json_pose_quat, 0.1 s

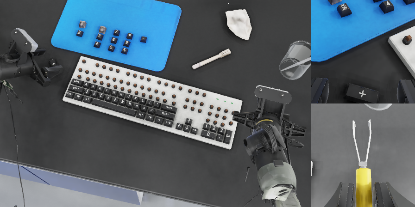R 483 -245 96, 60 -20 -77, -9 -98 18, 13. L 540 354 39, 60 -47 -65, -58 -81 5, 58. Camera 114 -38 990, 36 8 -93, 21 -98 0
{"right": {"position": [0.483, -0.245, 0.096], "rotation": [0.101, 0.942, -0.011, 0.321], "gripper": 0.013}, "left": {"position": [0.540, 0.354, 0.039], "rotation": [0.151, 0.867, -0.267, 0.392], "gripper": 0.058}}

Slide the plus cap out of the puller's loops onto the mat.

{"right": {"position": [0.488, -0.267, 0.077], "rotation": [0.060, 0.942, -0.112, 0.310], "gripper": 0.000}, "left": {"position": [0.538, 0.354, 0.037], "rotation": [0.113, 0.892, -0.177, 0.400]}}
